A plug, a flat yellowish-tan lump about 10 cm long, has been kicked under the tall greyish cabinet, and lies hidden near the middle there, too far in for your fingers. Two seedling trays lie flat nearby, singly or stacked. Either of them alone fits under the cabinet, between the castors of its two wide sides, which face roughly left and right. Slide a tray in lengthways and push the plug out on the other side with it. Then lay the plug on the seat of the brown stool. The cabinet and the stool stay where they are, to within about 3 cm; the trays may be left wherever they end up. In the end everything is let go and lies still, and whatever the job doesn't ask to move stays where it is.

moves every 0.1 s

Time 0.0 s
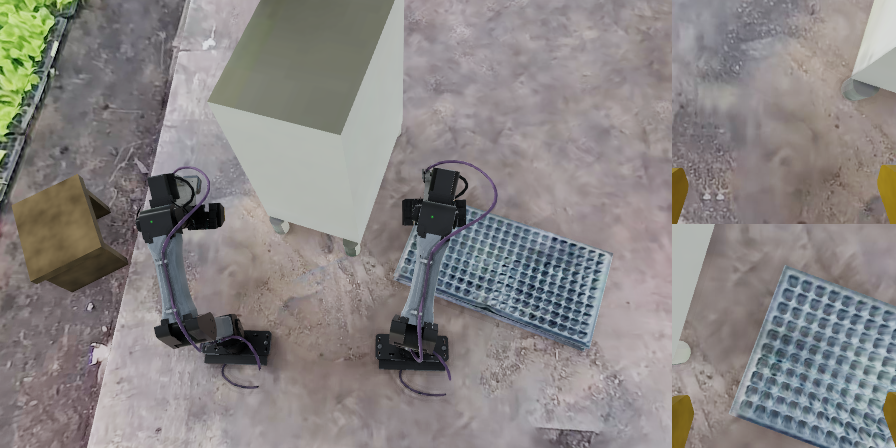C565 R527788385505589546600497496093 L381790388501588547600499499093

R505509491499502500500
R510517483497504501500
R514524474497505501500
R517522470499505501500
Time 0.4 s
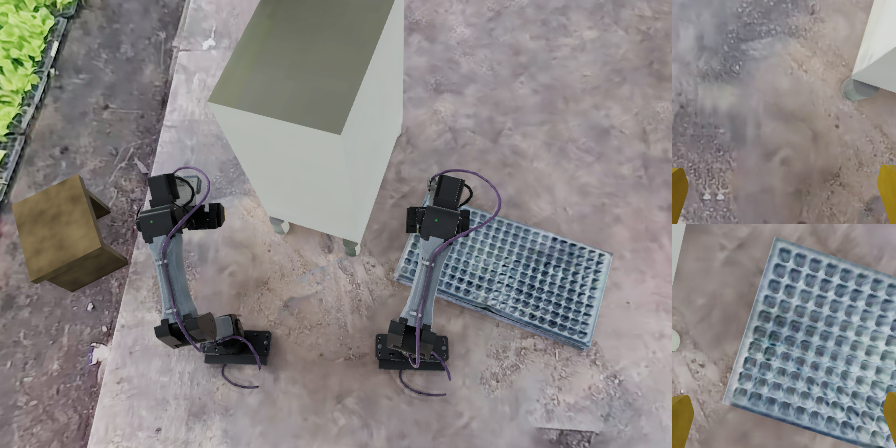C565 R530796379505592539599498490093 L381790388501588547600499499093

R515521470500504500500
R509513480
R509514482501501501500
R511517480501502501500
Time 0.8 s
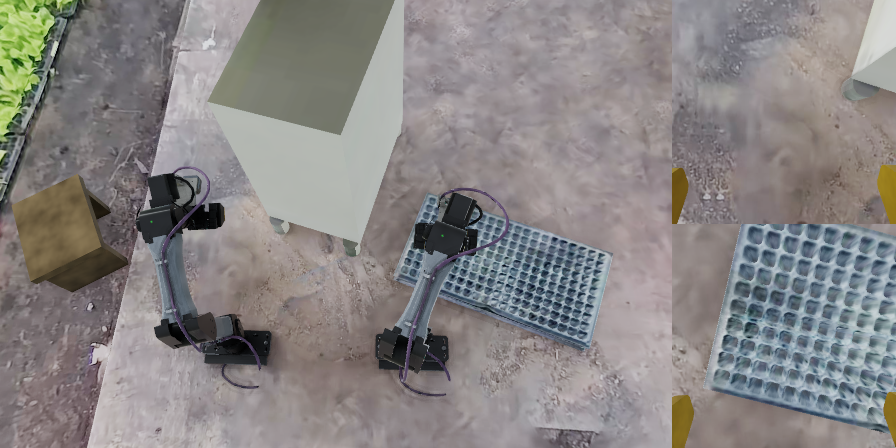C565 R535803370507593536599498484093 L381790388501588547600499499093

R514523474499504502500
R508516480
R508515481501500501500
R509518480501500501500
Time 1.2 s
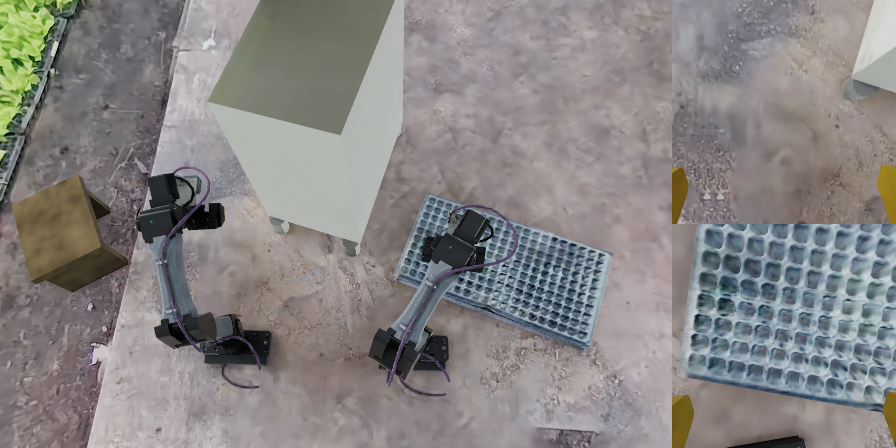C565 R539809363508594532598499479093 L381790388501588547600499499093

R512524474499502501500
R507517481
R507517482500500501500
R509519481500501501500
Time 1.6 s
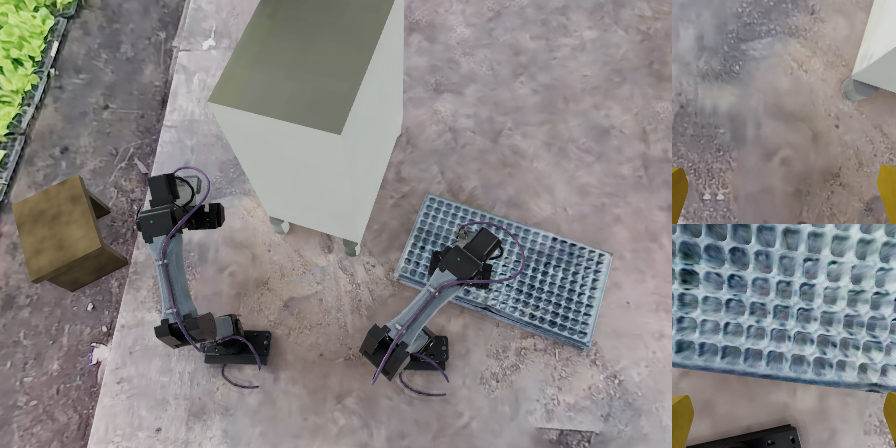C565 R544818354508596527596500472093 L381790388501588547600499499093

R512524475499502501500
R508518482
R508518483501499500500
R509520482501500500500
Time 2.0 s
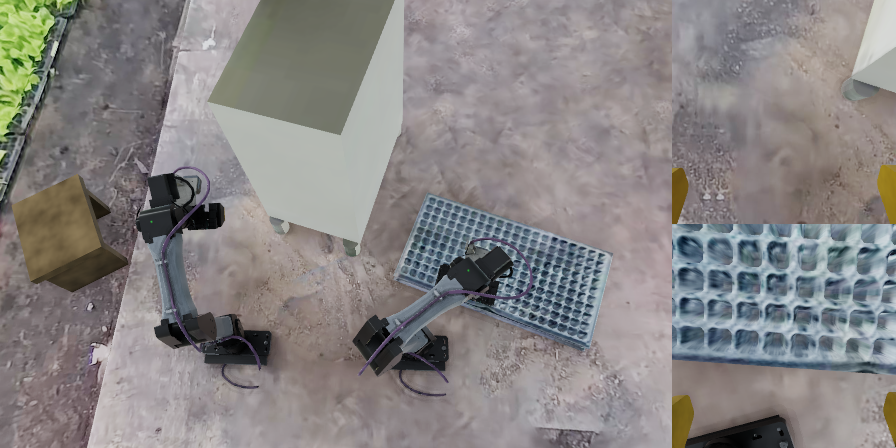C565 R548825346508597523594500467093 L381790388501588547600499499093

R511525477499502501500
R508519483
R507517488500499500500
R506516490500499500500
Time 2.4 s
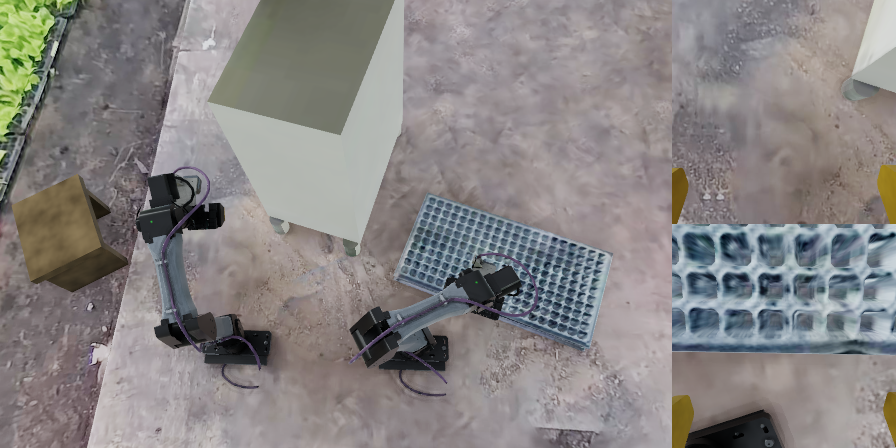C565 R552832339509598520593499463093 L380790388501588547600499499093

R504517490
R504515491500500501500
R503513493
R502511495500500501500
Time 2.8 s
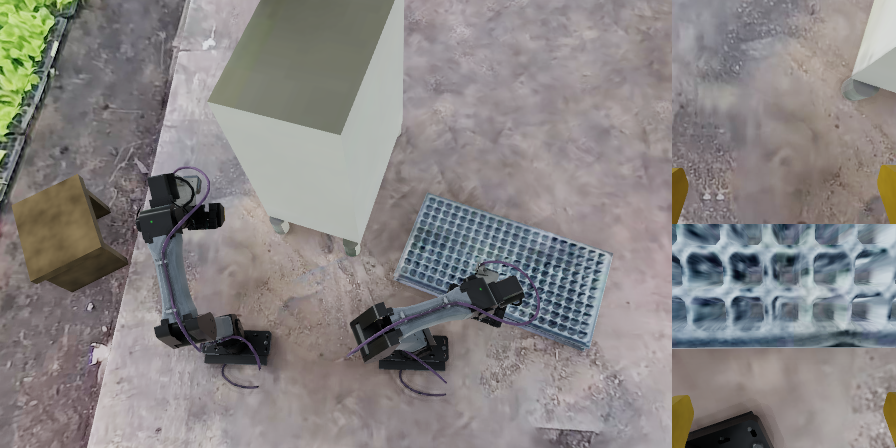C565 R553836336509598519592499461093 L380790388501588547600499499093

R501510495
R500509495
R500509494500500502500
R499510495
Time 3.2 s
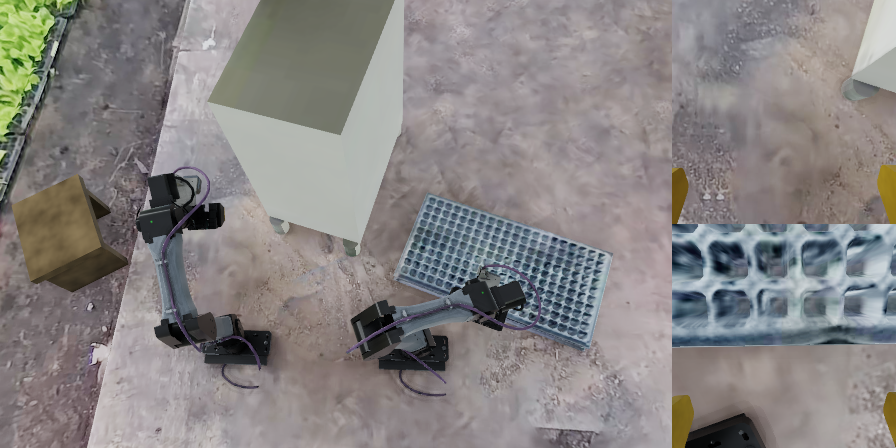C565 R555838334510598519592498460093 L380790388501588547600499499093

R498508497
R497506498
R497503499
R496503499
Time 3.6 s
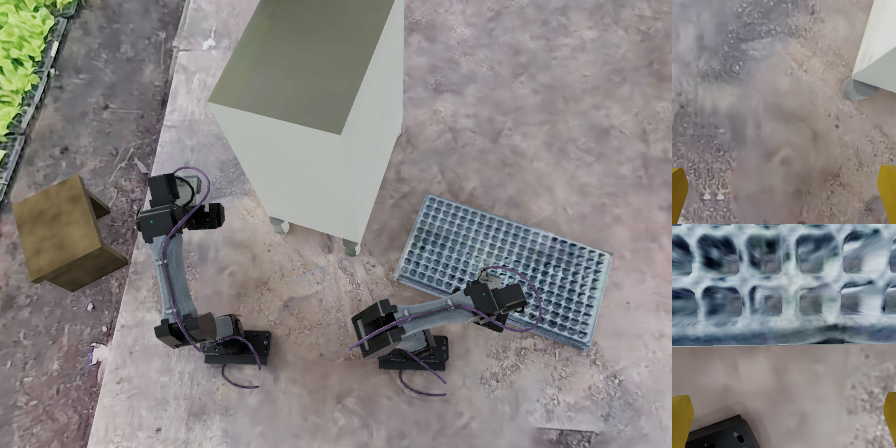C565 R555839334510598518592498460093 L380790388501588547600499499093

R496503499
R495503500500500503500
R495503500500500503500
R495503500
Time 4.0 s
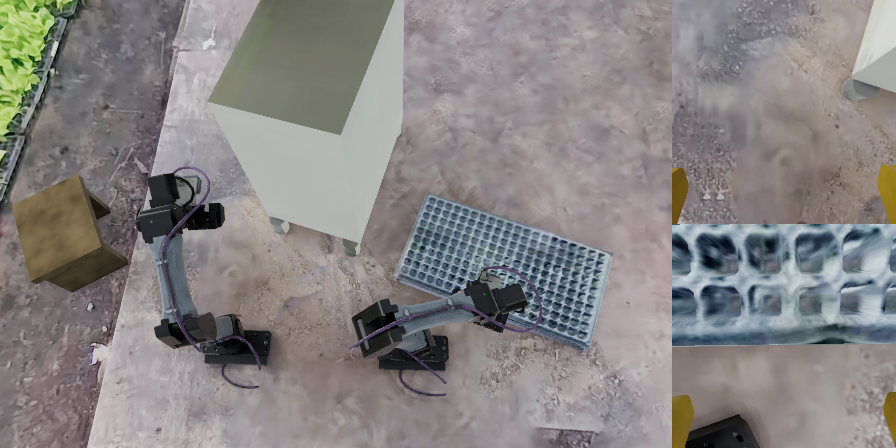C565 R555840334510598518592498460093 L380790388501588547600499499093

R495503500
R495503500
R495503500
R495502499
R496502500
R497501500
R497501500
R497501500
R497500500
R497500500
R497500500
R497500500
R497500500
R498500501
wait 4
R498508501
R498515501
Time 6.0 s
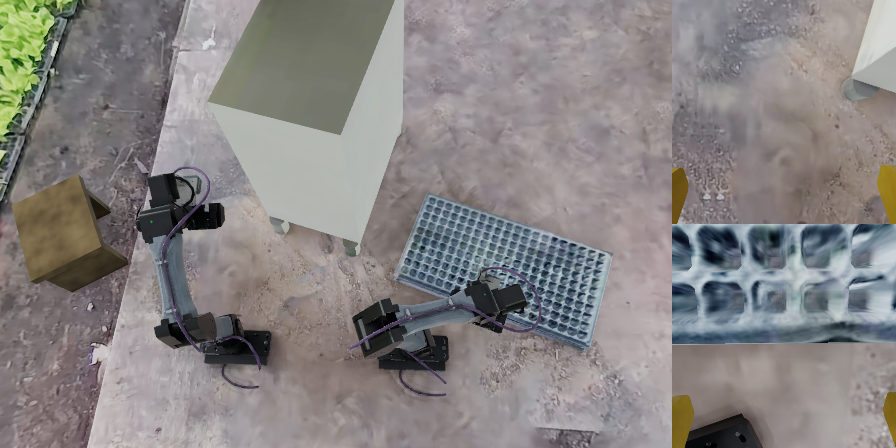C565 R554841333507598518592500460093 L380790388501588547600499499093

R499527501
R504533503
R508537505502500497500
R511537506502500496500
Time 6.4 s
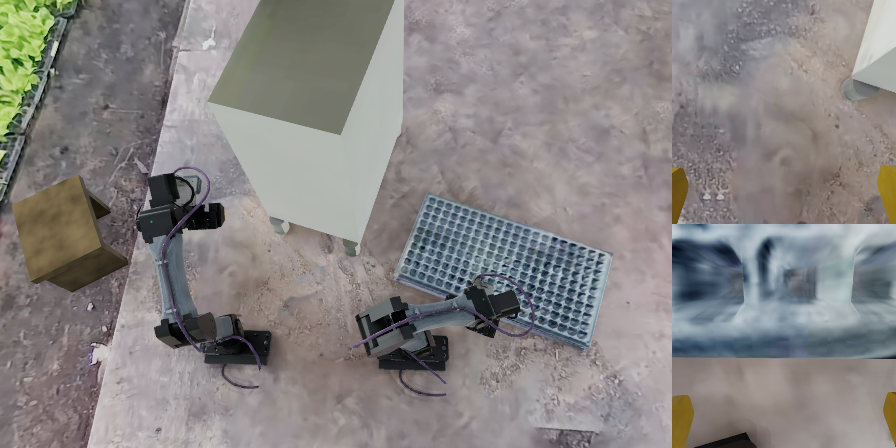C565 R551853332503599516592504460093 L380790388501588547600499499093

R516526514502500495500
R520515522503501494500
R521505533504503493500
R518500538505506493500
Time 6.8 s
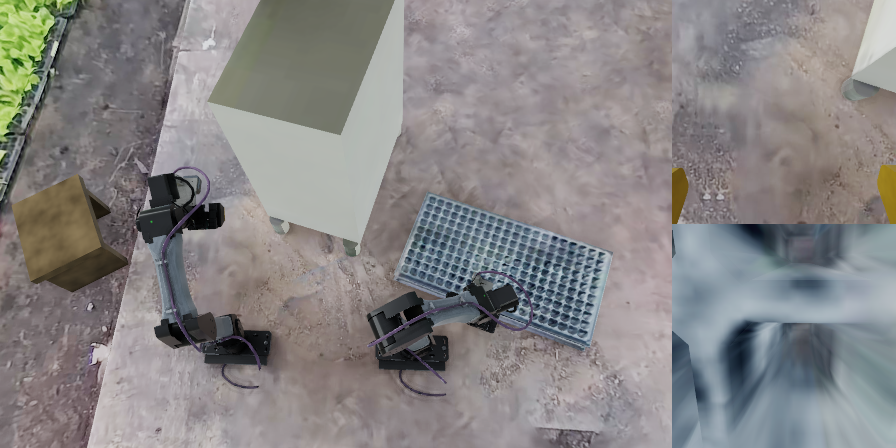C565 R553860338503598517592504461093 L380790388501588547600499499093

R517497541505509493500
R518495545506509493500
R522493547507510493500
R526490550509510492500
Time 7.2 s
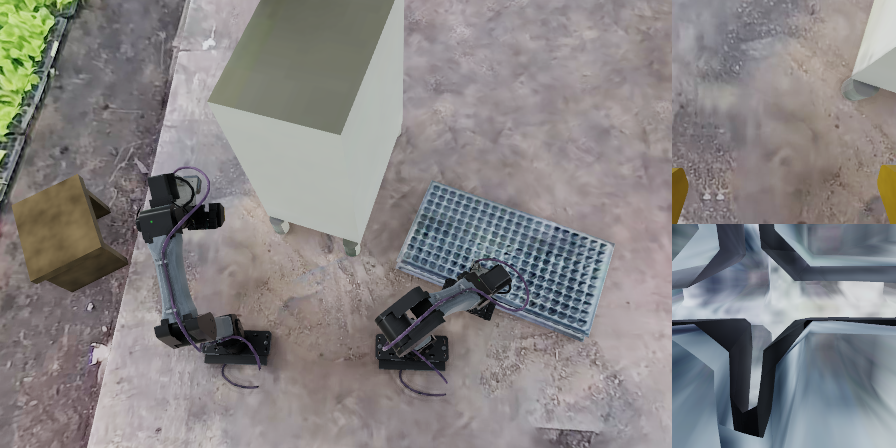C565 R553862348504599517590504456093 L380790388501588547600499499093

R526478534508509491500
R525468518508507491500
R526464512506506492500
R525463512505504493500
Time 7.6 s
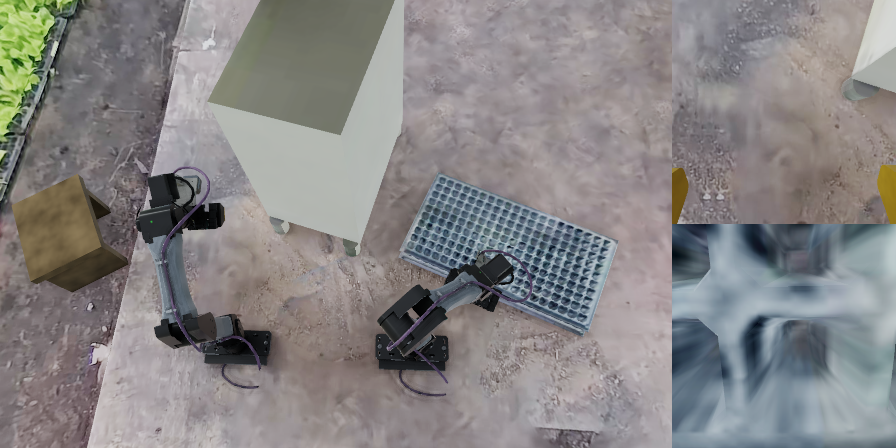C565 R556858353508598520588503453093 L380790388501588547600499499093

R526472522504503494500
R528481530503503495500
R527489534502502497500
R525492534502502497500
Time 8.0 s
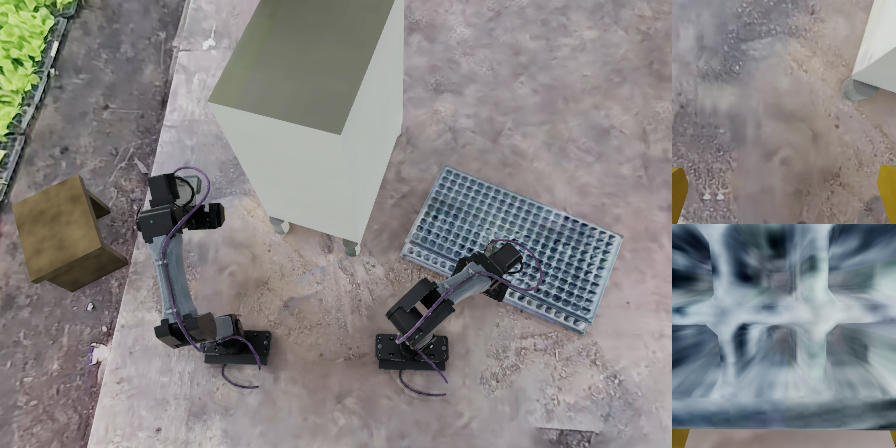C565 R562853359509597521588502452093 L380790388501588547600499499093

R524491531503502495500
R520490525504502494500
R520490523504502494500
R520490522503501493500
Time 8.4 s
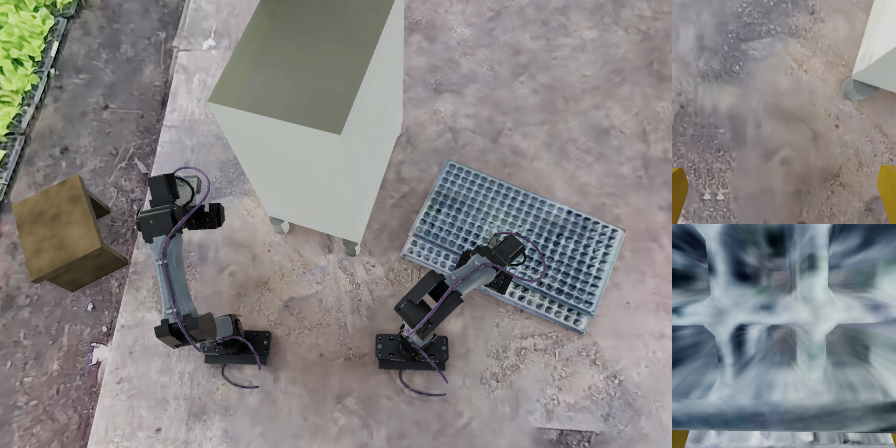C565 R565854364508597521587504451093 L380790388501588547600499499093

R521490524503501493500
R520491523503501493500
R520491521503501493500
R520491520503501493500
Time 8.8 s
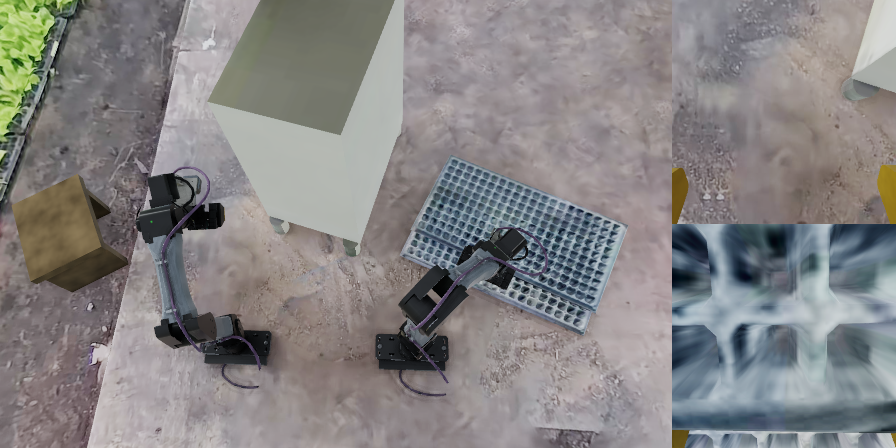C565 R566854367508597521587503451093 L380790388501588547600499499093

R520491520503501493500
R519491519503501493500
R517491516503501493500
R516491514503501493500
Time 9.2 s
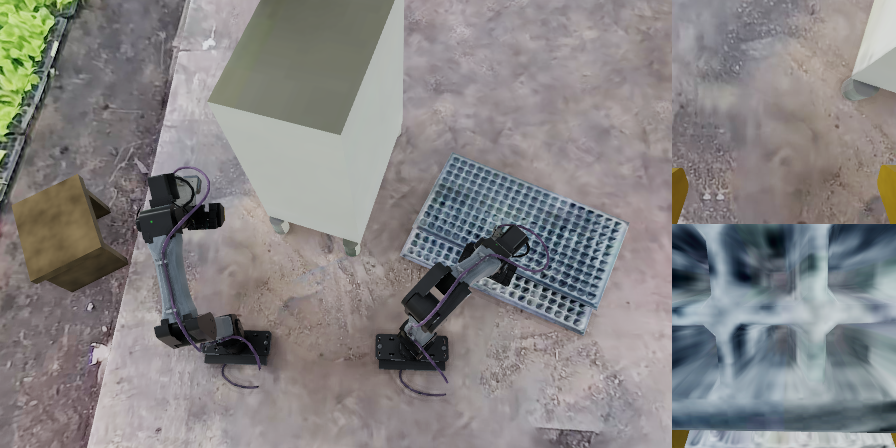C565 R568854369508597521587503451093 L380790388501588547600499499093

R516491513503501493500
R516491513503501494500
R516491513503501494500
R514492511503501494500
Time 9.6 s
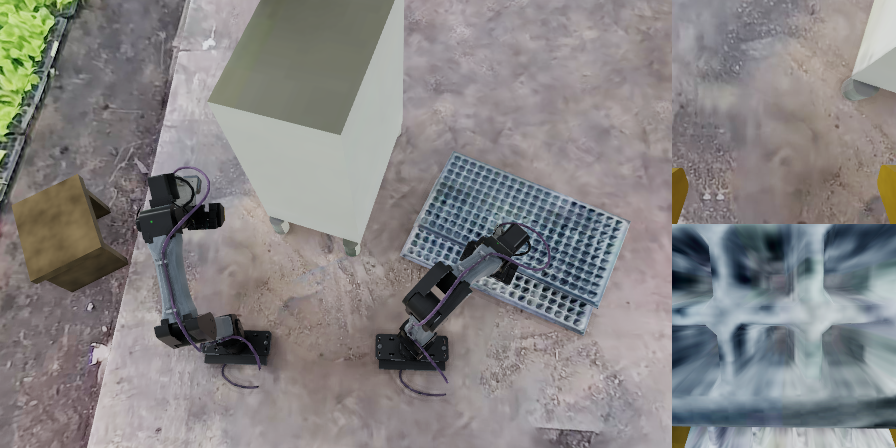C565 R569853370509597522587503451093 L380790388501588547600499499093

R511493508502501495500
R510494507502501495500
R510494507502501495500
R510494507502501495500
R510494507502501495500
R510494507502501495500
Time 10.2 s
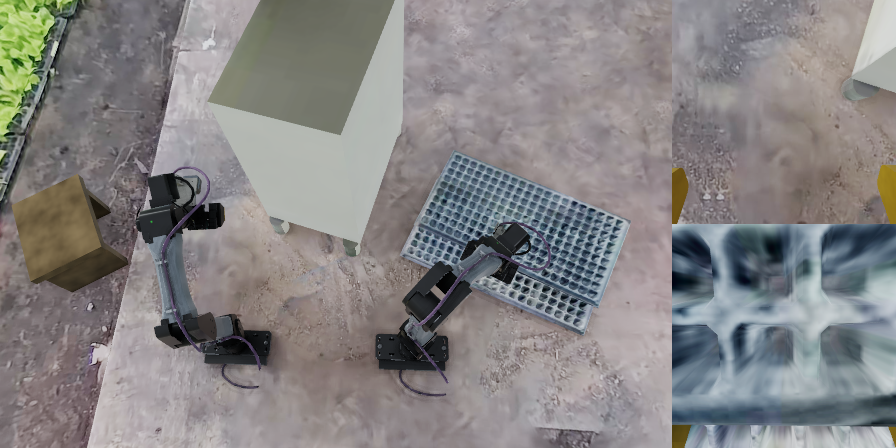C565 R570853371510597523587502451093 L380790388501588547600499499093

R509494506501500496500
R507495505501500497500
R505497503
R502499501
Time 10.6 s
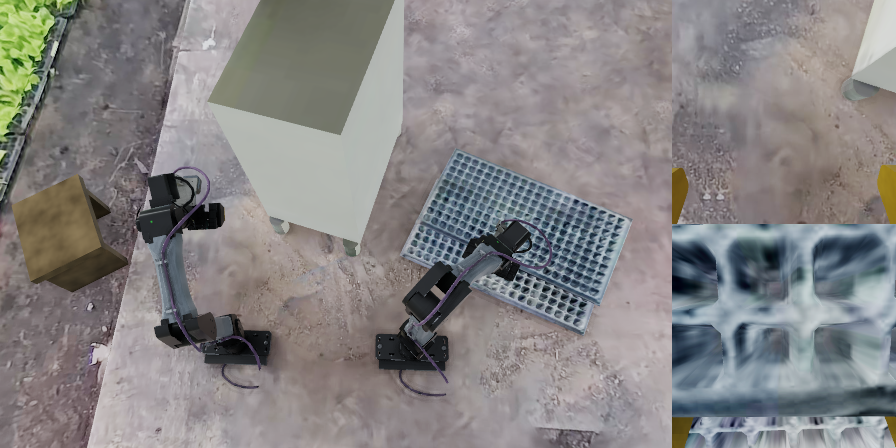C565 R571852373513596525587501450093 L380790388501588547600499499093

hold
hold
R505500507
R509500515
R515501527500501500500
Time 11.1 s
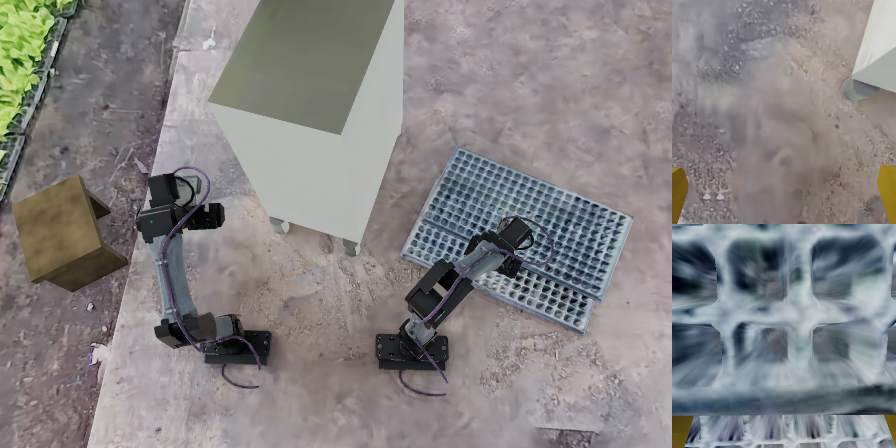C565 R574851376514596524587500451093 L380790388501588547600499499093

R518502533
R513502525499502500500
R514502525
R514502527500502500500
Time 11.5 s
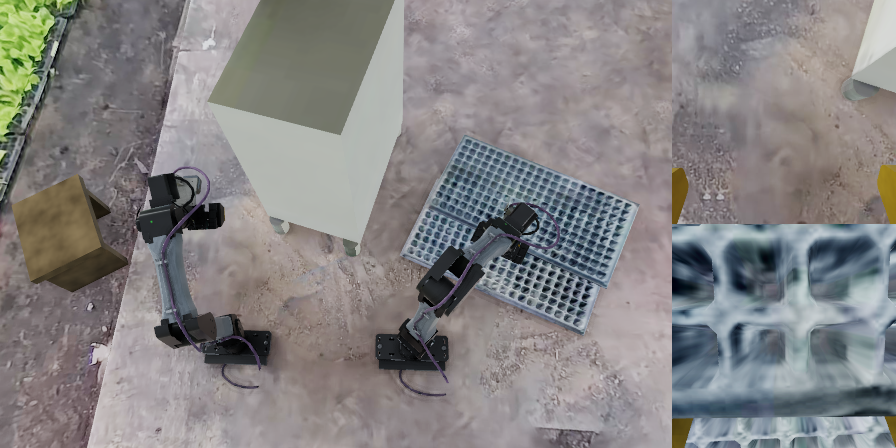C565 R580851386516595525586499450093 L380790388501588547600499499093

R511502520
R511504520500502501500
R513504523
R518504533502502500500
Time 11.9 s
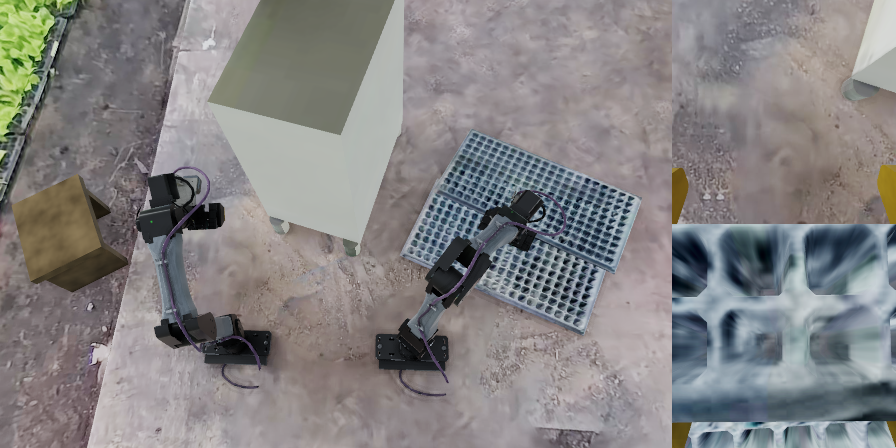C565 R586851396518594528586499449093 L380790388501588547600499499093

R517505534504502499500
R516506532506503497500
R520504535510503495500
R524502539511502494500
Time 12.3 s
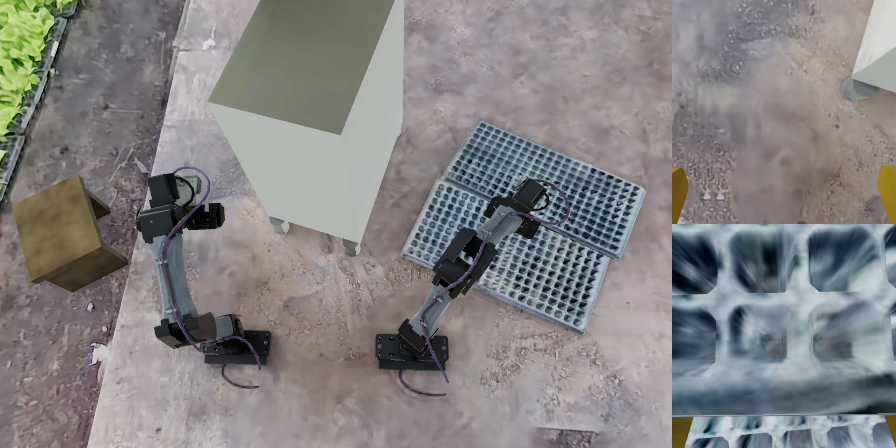C565 R592853406521592533585499447093 L380790388501588547600499499093

R526500542511502494500
R527501544509502495500
R526503543507502496500
R524510539505502498500
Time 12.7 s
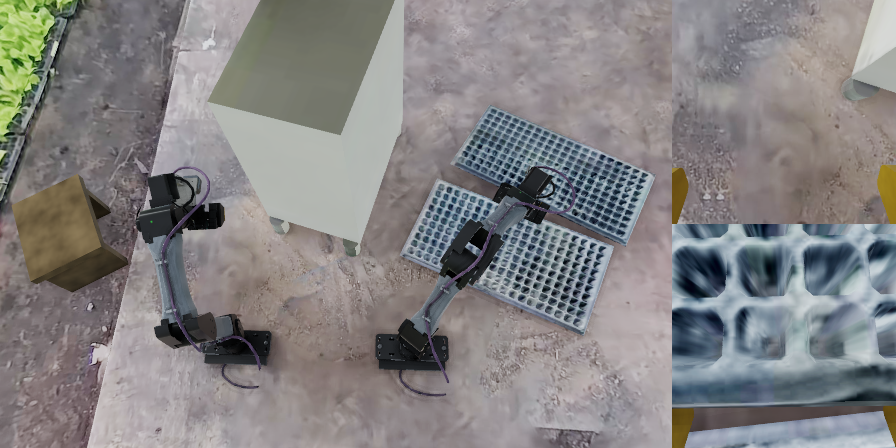C565 R601853419527587540584499445093 L380790388501588547600499499093

R521515534502502499500
R513514520
R510516515
R507519510497501502500
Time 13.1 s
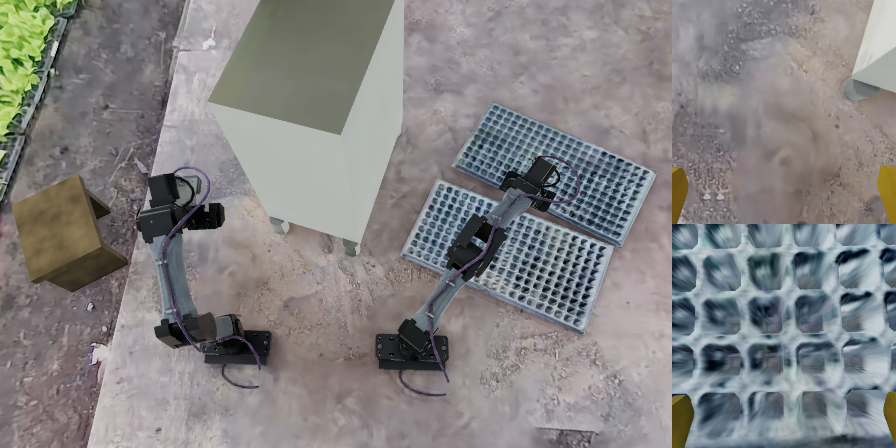C565 R607854429531584544583499444093 L380790388501588547600499499093

R508521510496501503500
R502522503495501504500
R499523500494501505500
R497524498493501505500
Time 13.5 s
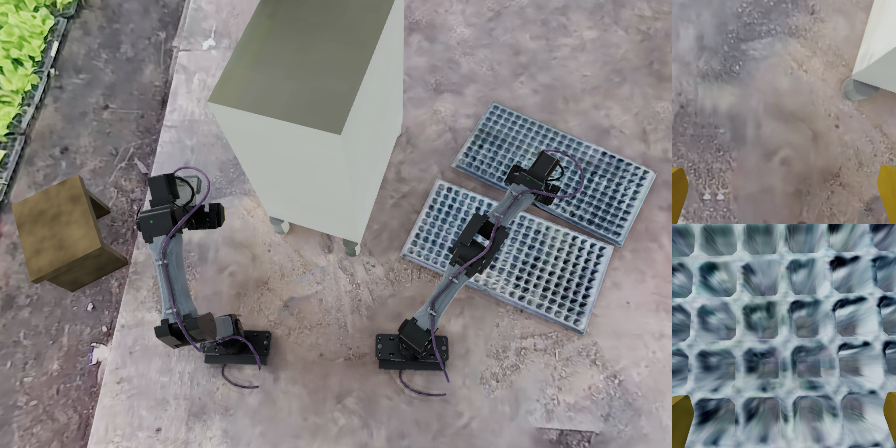C565 R611854434533583546582499443093 L380790388501588547600499499093

R498525498493501505500
R497525497493501506500
R496526496493500506500
R496527496492500506500
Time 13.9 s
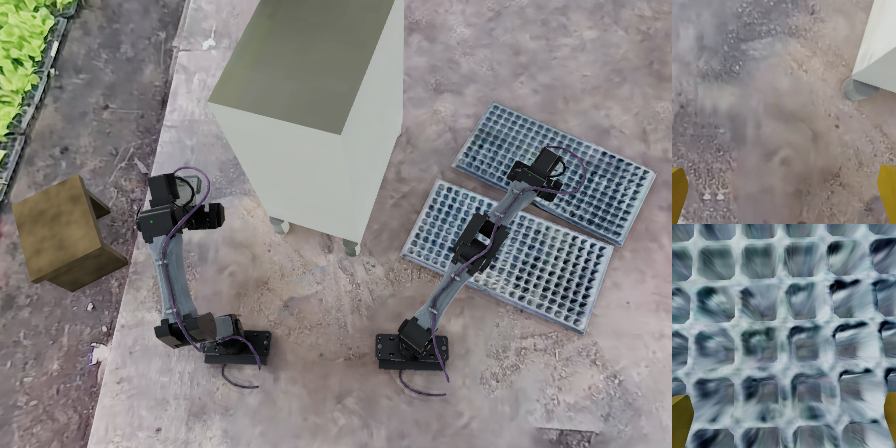C565 R613854437533582546582499443093 L380790388501588547600499499093

R496528496492500506500
R494528494492500506500
R492528490492500506500
R491528488492500506500
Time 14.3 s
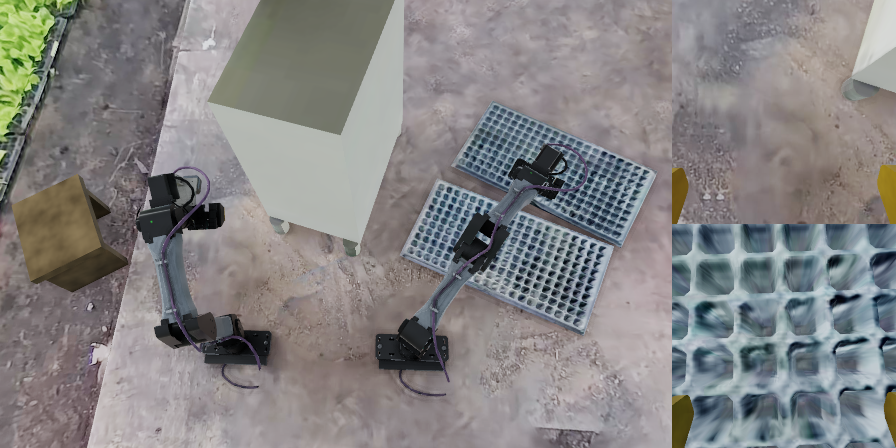C565 R614854439533582546582499443093 L380790388501588547600499499093

R491528488492500506500
R491528488492500506500
R491528488492500506500
R491528488492500506500
R491528488492500506500
R491527489492500506500
R491527489493500506500
R492525490493500505500
R493515492496500504500
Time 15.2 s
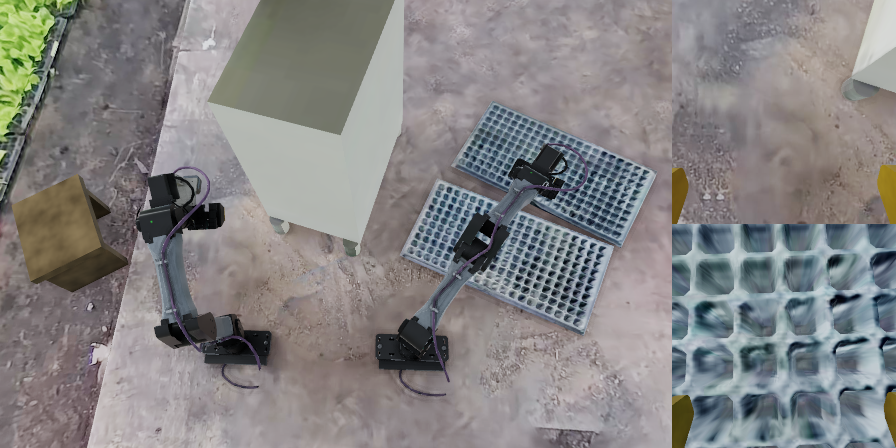C565 R614854439533582546582499443093 L380790388501588547600499499093

R495505494498500502500
R500490488500504501500
R504476481501508501500
R509471468500514502500
R514465458500519502500
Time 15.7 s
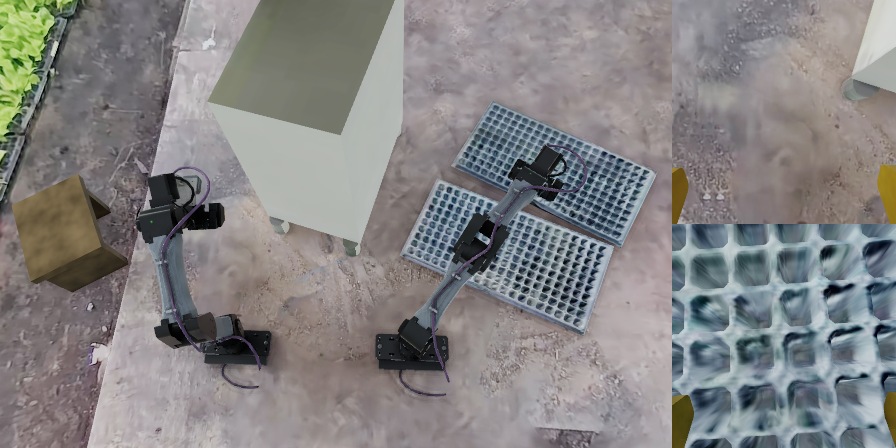C565 R614854436534583544579500439093 L380790388501588547600499499093

R518462455500519502500
R524460450501521501500
R529457449503522499500
R526455454504521497500
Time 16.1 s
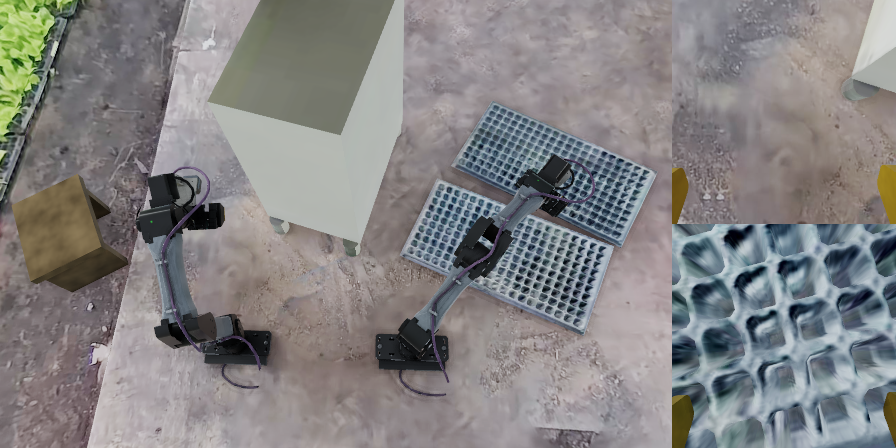C565 R618853422535588533567501425093 L380790388501588547600499499093

R526453455504521496500
R526452457505521495500
R524453459505519495500
R525455456504520495500
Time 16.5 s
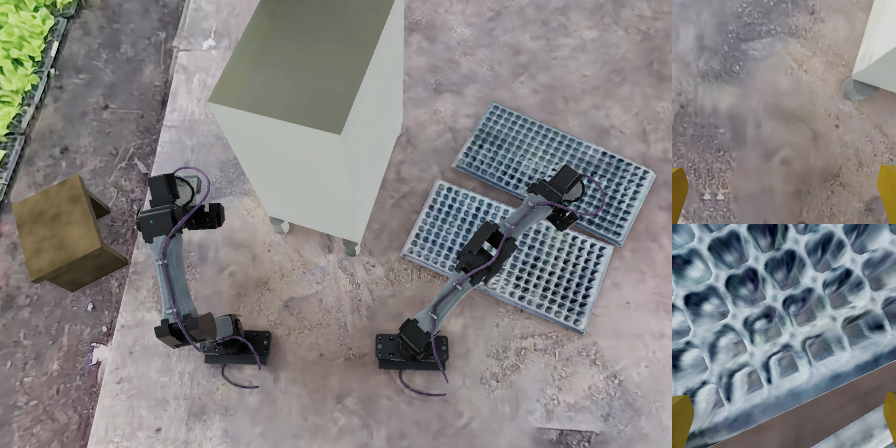C565 R624851410539589525552501414093 L380790388501588547600499499093

R525457454504520495500
R523459456504519496500
R523461454504520496500
R523461453503520495500
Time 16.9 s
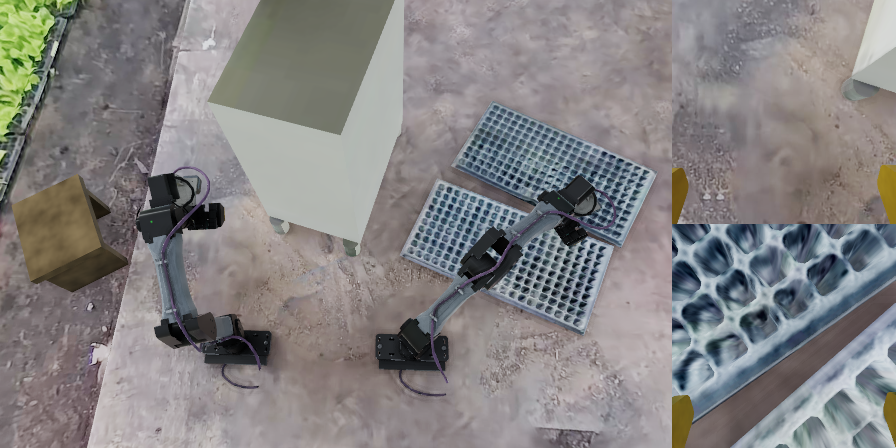C565 R630850398541590516535501406093 L380790388501588547600499499093

R521461455503519495500
R522462453503520495500
R522463452503521495500
R521464454503520495500
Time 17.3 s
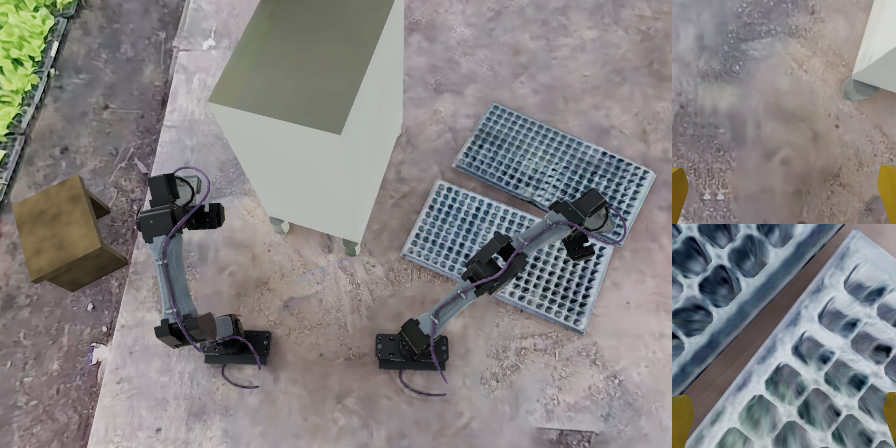C565 R635850385542591507517500402093 L380790388501588547600499499093

R521465453502520495500
R522465452502520494500
R521465456502519494500
R523467455502520494500
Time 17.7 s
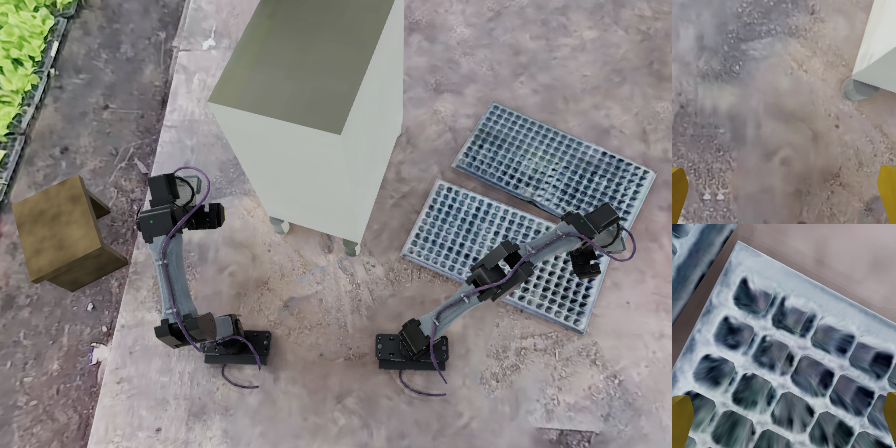C565 R639850372540592498499498400093 L380790388501588547600499499093

R525469454502520494500
R524472457502519494500
R523482455500520495500
R521491456499519497500
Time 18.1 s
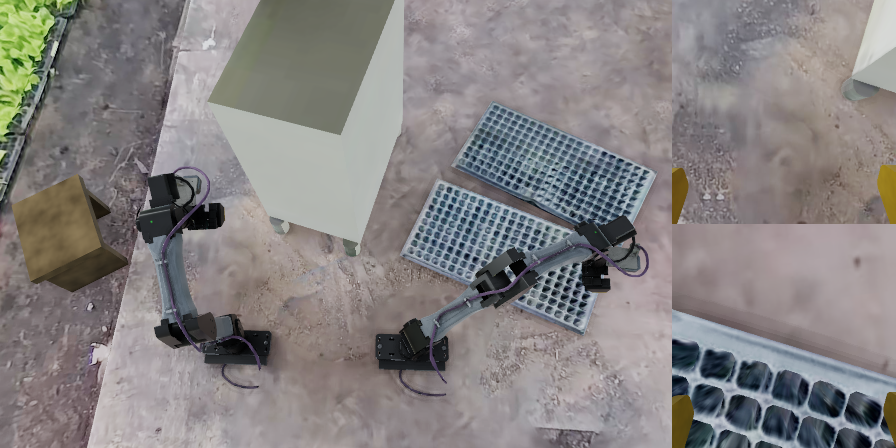C565 R645847360541591492481500402093 L380790388501588547600499499093

R519496458499518498500
R514496467499514498500
R512495471499512498500
R512493476499511497500
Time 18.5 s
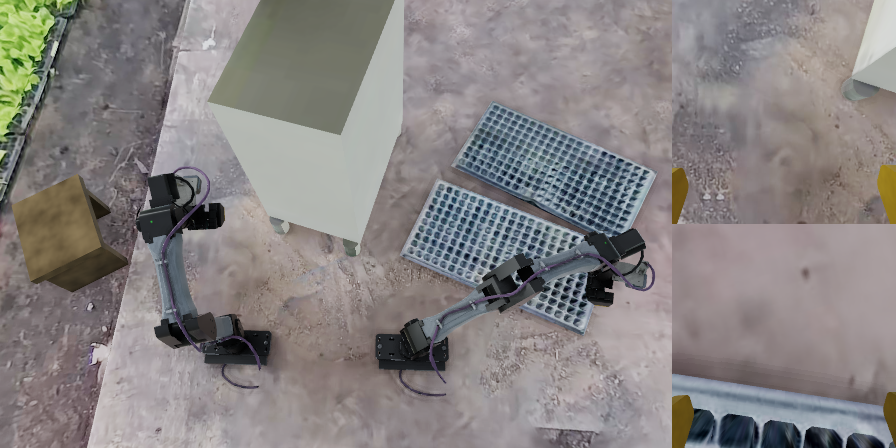C565 R648850352538592486470498405093 L380790388501588547600499499093

R513492478500510497500
R511493478499510497500
R510492478499509497500
R509491480499508497500
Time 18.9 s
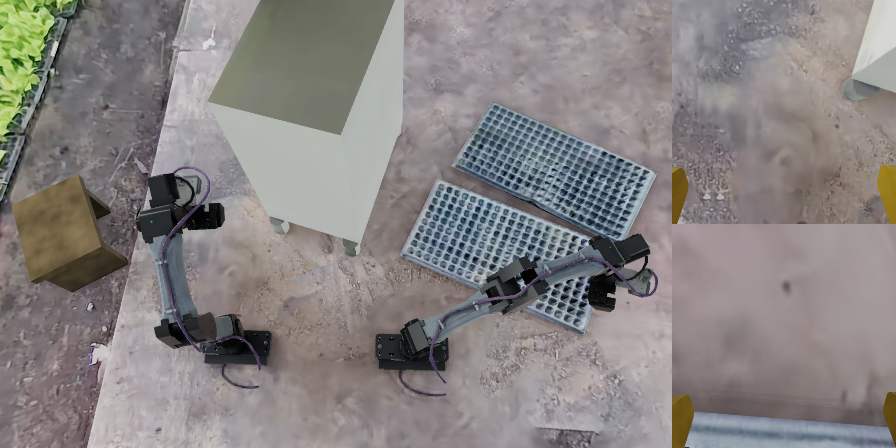C565 R650853348536592483462498408093 L380790388501588547600499499093

R509490482499507497500
R510490482499507496500
R510491482499507496500
R509490483499506497500
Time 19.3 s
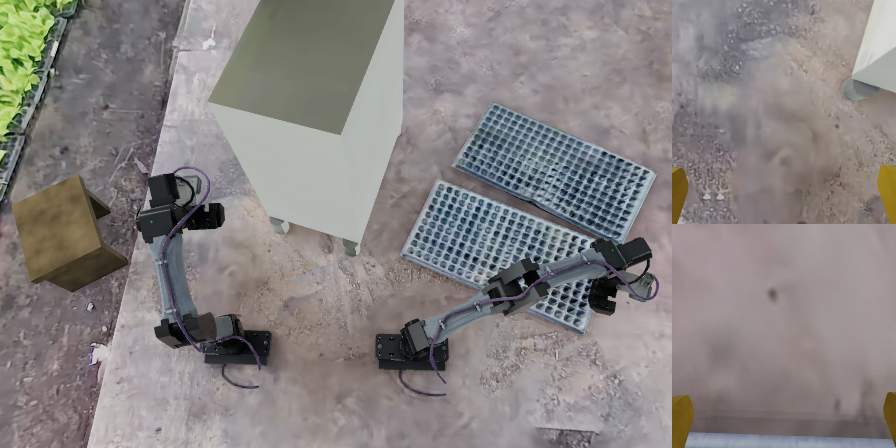C565 R651854346535592481458498409093 L380790388501588547600499499093

R508489485499505497500
R507487487499504496500
R506486489499503496500
R506486489499503496500
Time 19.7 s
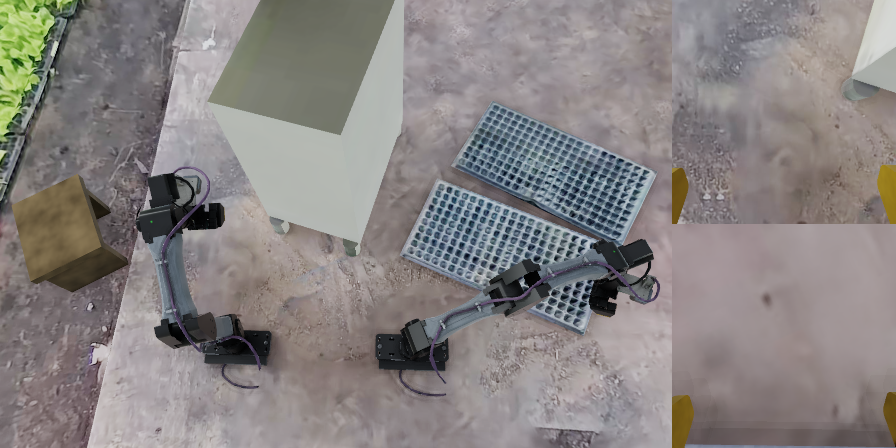C565 R652854345535592481457498410093 L380790388501588547600499499093

R505486489499502497500
R505486489499502497500
R505486489499502496500
R506486489499502496500
R505486489499502496500
R504486489499502497500
R504486489499502497500
R504486489499502497500
R505486489499502497500
R505486489499502497500
R505486490499502497500
R505486492499502496500
R505486494499501496500
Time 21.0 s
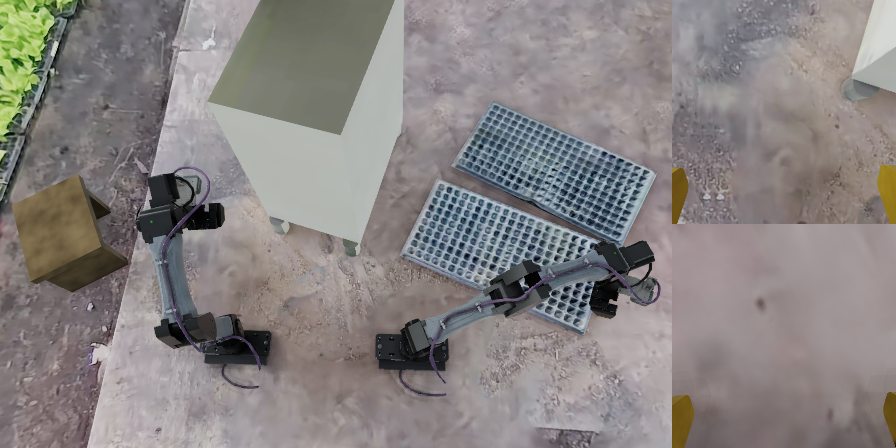C565 R652854344535592480456497410093 L380790388501588547600499499093

R505486494499501496500
R504487494499501497500
R503487494499501497500
R503487494499501497500
R504486494499501497500
R504487494499501497500
R504487494500501497500
R504486495500501497500
R504493495
R504499495501501499500
R502510496502501502500
R499521496503501505500
R492519500504501507500
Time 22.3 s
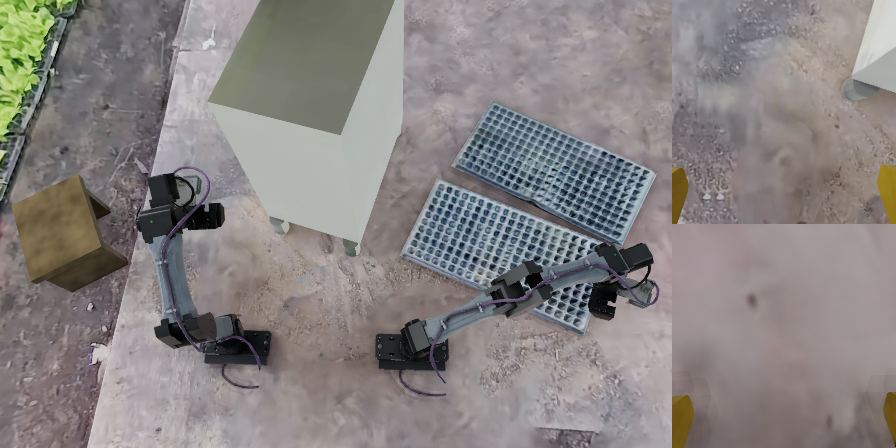C565 R651859343531593480455495411093 L380790388501588547600499499093

R487510505506501507500
R480498509507502507500
R470498511508502511500
R461497511509502515500
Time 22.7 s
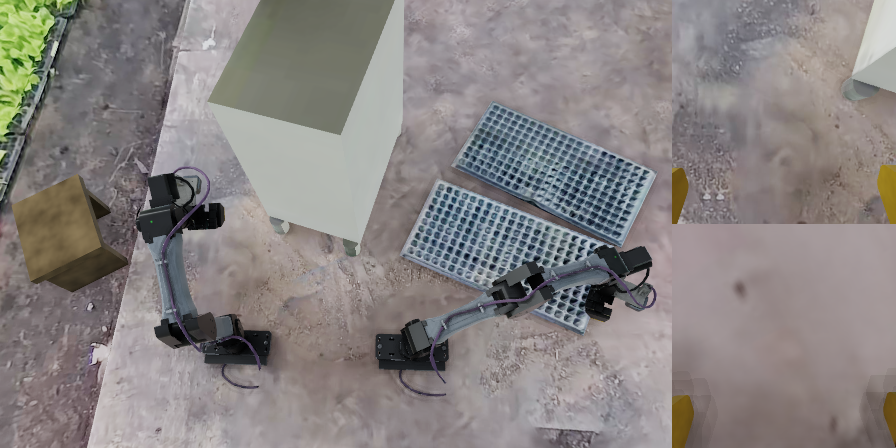C565 R650861343529594481452497412093 L380790388501588547600499499093

R451496514510502518500
R441496517512502522500
R435496520513503524500
R432496525513503524500
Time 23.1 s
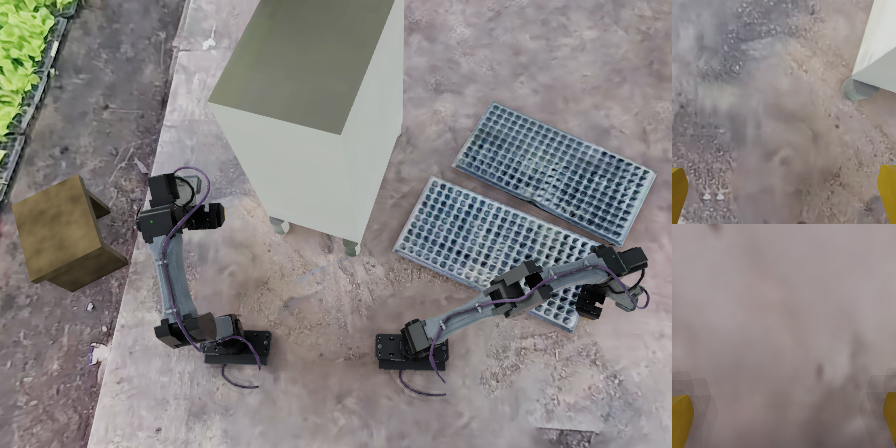C565 R641861345518598488451498413093 L380790388501588547600499499093

R429496528514504525500
R427496532514504525500
R427495535514503525500
R440494530512503521500
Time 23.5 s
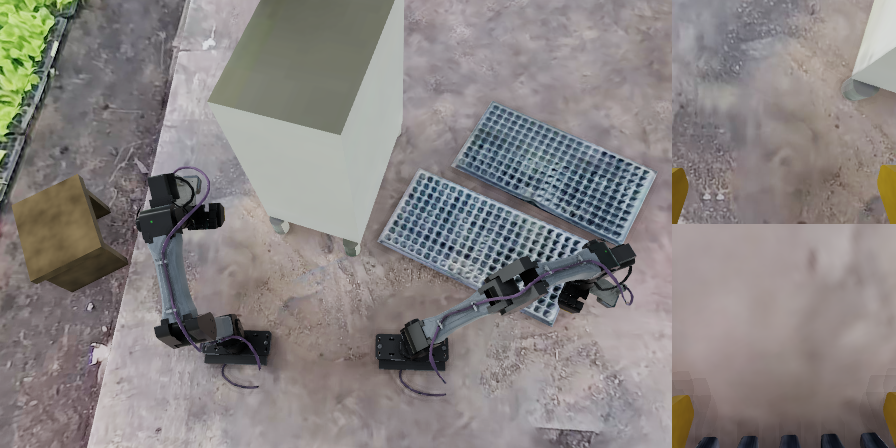C565 R628862351503600496449498414093 L380790388501588547600499499093

R440494532512503521500
R440492533511502519500
R447490529510502516500
R447486532510501514500
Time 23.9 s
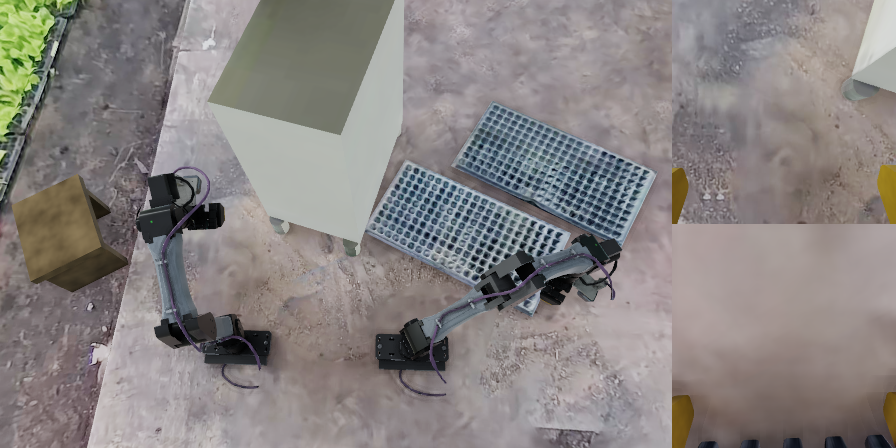C565 R617864359490599502448496415093 L380790388501588547600499499093

R447485534509500513500
R453485529508500511500
R454485531507499510500
R453486532507499509500
